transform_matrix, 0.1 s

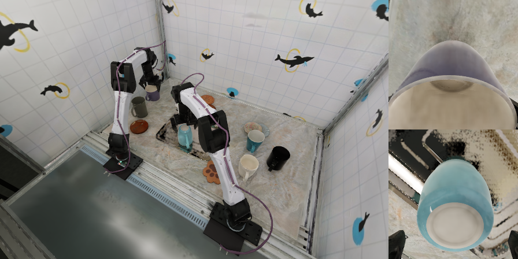R 252 85 111, 2 3 -100, 73 -68 -1, 94. L 436 456 113, 6 2 -100, 33 -94 0, 85. Camera -249 -264 783, 58 34 -74, 51 -86 0
right matrix: 0.685 0.729 0.016 0.252 0.728 -0.685 0.026 0.085 0.030 -0.007 -1.000 0.111; gripper: 0.094
left matrix: 0.942 0.330 0.057 0.436 0.329 -0.944 0.019 0.456 0.060 0.001 -0.998 0.113; gripper: 0.085

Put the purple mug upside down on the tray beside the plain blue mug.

right matrix: 0.723 0.682 0.111 0.263 0.641 -0.722 0.260 0.086 0.258 -0.117 -0.959 0.177; gripper: 0.093
left matrix: 0.876 0.384 0.292 0.429 0.415 -0.908 -0.052 0.418 0.245 0.167 -0.955 0.165; gripper: 0.069
